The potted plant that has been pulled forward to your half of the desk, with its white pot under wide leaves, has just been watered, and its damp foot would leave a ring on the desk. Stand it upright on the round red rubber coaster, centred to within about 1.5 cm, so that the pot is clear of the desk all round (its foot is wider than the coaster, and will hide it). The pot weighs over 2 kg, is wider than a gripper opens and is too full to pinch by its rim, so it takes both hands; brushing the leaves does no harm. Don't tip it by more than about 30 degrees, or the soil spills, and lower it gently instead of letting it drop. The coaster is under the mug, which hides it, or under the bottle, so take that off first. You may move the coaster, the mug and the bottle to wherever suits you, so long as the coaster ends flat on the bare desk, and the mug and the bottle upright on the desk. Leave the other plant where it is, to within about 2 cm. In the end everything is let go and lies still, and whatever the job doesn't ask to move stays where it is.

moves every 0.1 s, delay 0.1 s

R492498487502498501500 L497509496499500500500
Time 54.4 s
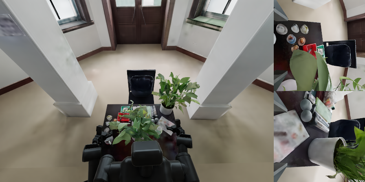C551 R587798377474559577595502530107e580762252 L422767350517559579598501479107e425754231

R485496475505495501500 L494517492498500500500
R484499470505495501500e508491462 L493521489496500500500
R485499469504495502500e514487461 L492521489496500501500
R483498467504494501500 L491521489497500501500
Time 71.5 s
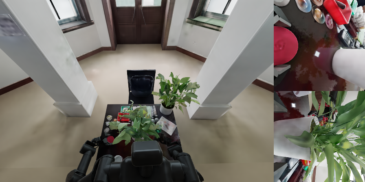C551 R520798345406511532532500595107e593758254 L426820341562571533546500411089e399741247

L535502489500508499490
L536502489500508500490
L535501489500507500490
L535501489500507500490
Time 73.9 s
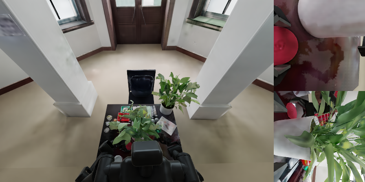C551 R520798345406511532532500595107e593758254 L475826326570571506510499400090e409750250

L501499502501500499514
L501500501501500499505
hold
hold
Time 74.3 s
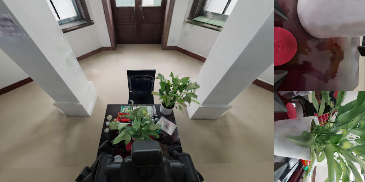C551 R520798345406511532532500595107e593758254 L475826326571571507509500400106e408750250

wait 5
L497485503500500498500
L494470506500500496500
L493469513501501492500
L496475518501502487500
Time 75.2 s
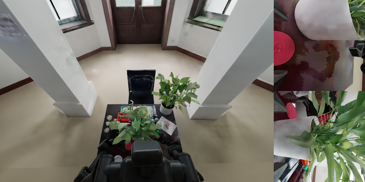C551 R520798345406511532532500595107e593758254 L475817328576565506508500400106e408749251

L496481525501501484500
L496482529502501483500
L496483529501501483500
L497483529501501483500
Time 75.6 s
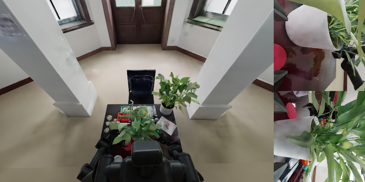C551 R520798345406511532532500595107e593758254 L474810336588547504505499400106e410752257

L498482529501501483500
L498482529501501483500
L498482530501501483500
L498482530501501483500
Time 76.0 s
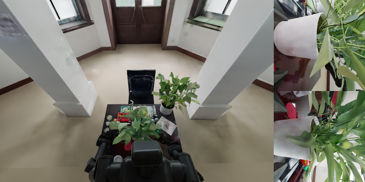C551 R520798345406511532532500595107e593758254 L473802347597522502502499400106e418756270

L499489519500500490500
L499496509
hold
hold
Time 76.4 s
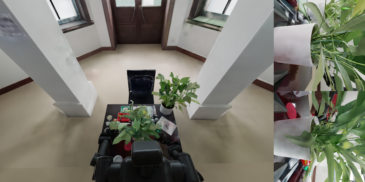C551 R520798345406511532532500595107e592758254 L473798353599510502502500400106e425757279

hold
R492495504502499506500 L508495501500500494500
R484491507504499512500 L517490501500500488500
R480489510505500514500 L523489502501499486500
R480489510505500513500 L522489502501499486500
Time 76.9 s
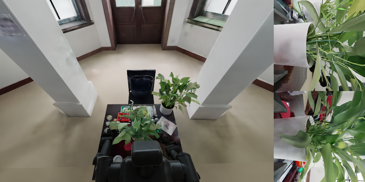C551 R515795347405496532532500595107e585761259 L478795353600497502502500400106e430758282

R480489510504500513500 L522489502500500486500
R480489510504500513500e478503528 L522488503500500486500e519498517
R485494508503500507500e491500523 L516493502500500492500e508497512
R489500505 L513501498
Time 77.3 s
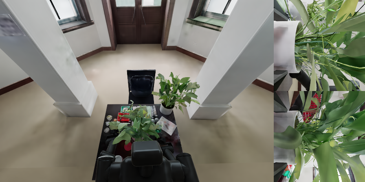C551 R508791350407480532532501595107e577763265 L485791354598479503503500400106e438758286

R493500501 L508501498
R493499498500498500500 L506500497501501500500
R491498497e505498507 L507500496501502499500
R490498496501497501500e506498508 L508501495e498498504
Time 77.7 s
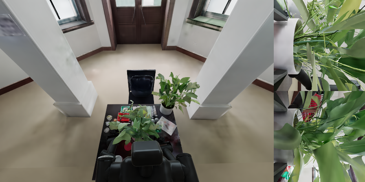C551 R507791351407479532532500595107e577762268 L487791354598479502502500400107e438758287

R488496495502496501500 L508499496500502500500e495497504
R487494495502496501500 L510499495500504501500
R487491495502497501500 L510496497501503499500
R488488496503497501500e506498505 L510494498502503499500
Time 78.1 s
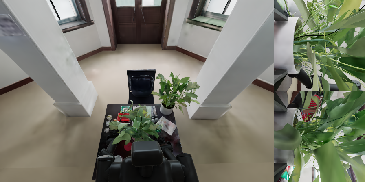C551 R507791352408479532532500595107e579762270 L487791354598479503503500400107e436757287

R488484496503497501484e510498503 L510490497502503499484
R488480495503496501484 L510485497502503499484
R488477494503496502484 L509483496502503499485e484498493
R489479493503497502490 L510484494502503499490e484497495
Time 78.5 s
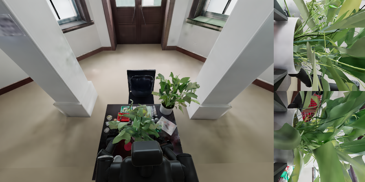C551 R507788352407479532532501595107e583761270 L487788354598479503503500400107e433757285

R489484493503497502490 L510490494501503499490
R489488494503497502490 L510493495501503498490
R489490494502497501490 L510495495501503498490
R489490494503497501490 L510495495501503499490
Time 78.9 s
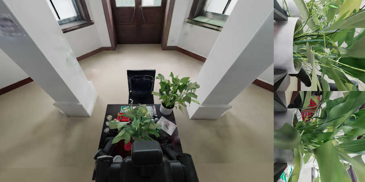C551 R506786352407479532532500595107e584761269 L487786354598479502502500400107e429756284

R489490494503497502490 L510495496502503499490
R489490495503497502490 L510495496502503498490
R489490495503497502490 L510495496502502498490
R489489496503497502490 L510494497502502498490
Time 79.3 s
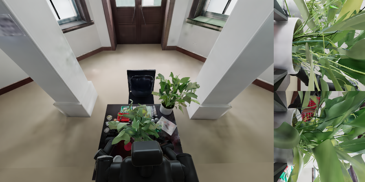C551 R506787351407480531532500595107e585761269 L487787354598480502502499400107e429756284

R489489496503497502490 L510494497502502499490
R489489496503497502490 L510494497502502499490
R489489496503497502490 L510494497502502498490
R489489496503497502490 L510494497502502498490
